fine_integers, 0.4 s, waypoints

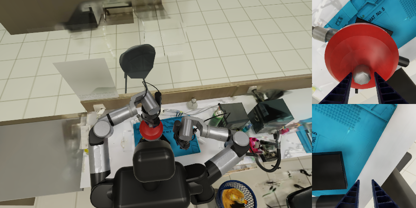R 249 -200 171, 0 0 -100, -87 -50 0, 23. L 376 -28 273, 1 -2 -100, -59 -80 1, 42. Camera -83 -35 1323, 50 -3 -86, -11 -99 -2
24907,-19961,17103,-27177,15752,9,2287,37641,-2763,27315,29705,-9762,159,4171

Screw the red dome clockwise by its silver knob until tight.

24921,-19955,17120,-27165,15755,3,2264,37871,-2610,27352,31076,3309,141,4185
